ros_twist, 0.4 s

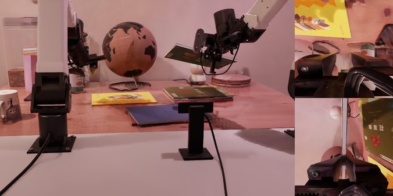R 412 -156 182, 94 11 -33, -34 22 -91, 6. L 489 268 102, 70 -19 -69, 10 98 -17, 30. Camera -699 153 296, 97 -8 -24, -9 -100 0

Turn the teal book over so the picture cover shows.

right_twist: {linear: {x: 0.005, y: 0.001, z: 0.059}, angular: {x: 1.56, y: 0.15, z: -0.50}}
right_gripper: {position: 0.000}
left_twist: {linear: {x: 0.000, y: 0.000, z: 0.000}, angular: {x: 0.00, y: 0.00, z: 0.00}}
left_gripper: {position: 0.029}
